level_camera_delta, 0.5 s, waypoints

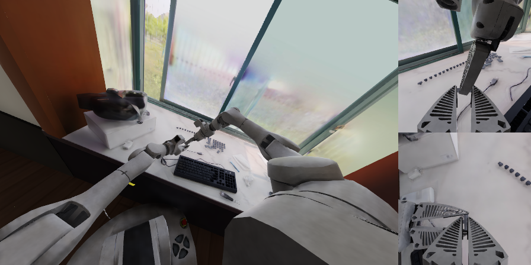R 94 576 600, -46 88 12, 60 20 77, 11. L 88 581 595, 53 41 74, 75 17 -63, 36. Base. Head -29 44. Camera 653, 19 59 78, 95 -31 0

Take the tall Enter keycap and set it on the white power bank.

R500500500499500500511 L500499499500500500495 B500500500
